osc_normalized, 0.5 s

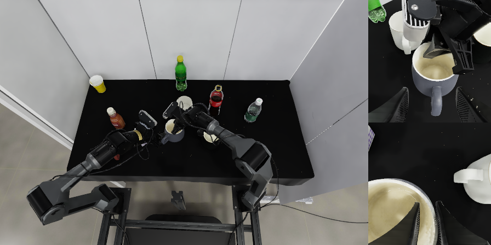R 331 12 130, 34 35 -87, 82 -56 10, 14. L 246 86 208, 52 -50 -70, -69 -72 1, 48. Camera -120 -35 977, 47 2 -88, -1 -100 -2

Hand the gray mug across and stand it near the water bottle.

[-0.029, -0.133, 0.366, 0.021, -0.022, -0.041, 1.00, 0.010, 0.018, 0.138, -0.050, -0.044, 0.007, 0.03]
